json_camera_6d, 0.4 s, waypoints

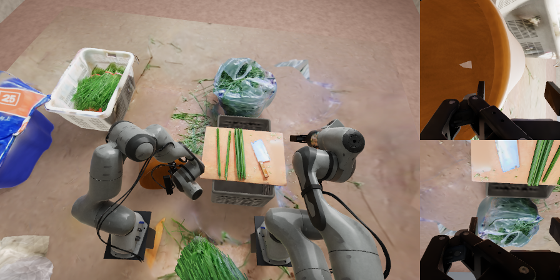R 416 -5 966, -1 -2 100, -100 -5 -2, 87. L -262 163 1355, -58 -36 73, -8 -87 -48, 73. Camera 1638, 2 -48 -88
{"right": {"position": [0.416, -0.005, 0.966], "rotation": [-0.050, 0.998, 0.022, -0.999, -0.050, -0.015], "gripper": 0.087}, "left": {"position": [-0.262, 0.163, 1.355], "rotation": [-0.810, 0.338, -0.480, -0.076, -0.871, -0.485], "gripper": 0.073}}

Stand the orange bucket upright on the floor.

{"right": {"position": [0.416, -0.005, 0.966], "rotation": [-0.050, 0.998, 0.022, -0.999, -0.050, -0.015], "gripper": 0.087}, "left": {"position": [-0.258, 0.177, 1.360], "rotation": [-0.807, 0.302, -0.507, -0.017, -0.870, -0.492], "gripper": 0.073}}
